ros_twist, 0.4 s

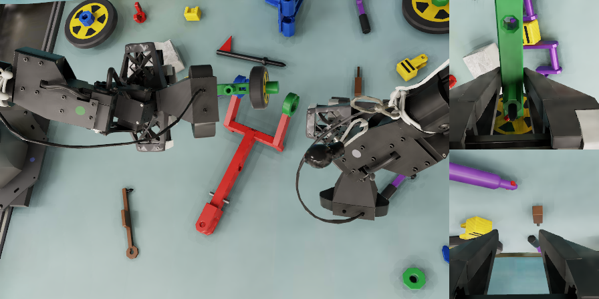R 71 -214 54, 65 -8 -76, 11 99 -1, 32. L 76 81 127, 56 1 -83, -83 0 -56, 16. Camera -244 -205 707, 34 29 -89, 10 -96 -27

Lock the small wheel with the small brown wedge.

right_twist: {linear: {x: 0.022, y: 0.012, z: -0.012}, angular: {x: 0.01, y: -0.10, z: 0.09}}
right_gripper: {position: 0.031}
left_twist: {linear: {x: 0.000, y: 0.000, z: 0.000}, angular: {x: 0.00, y: 0.00, z: 0.00}}
left_gripper: {position: 0.000}
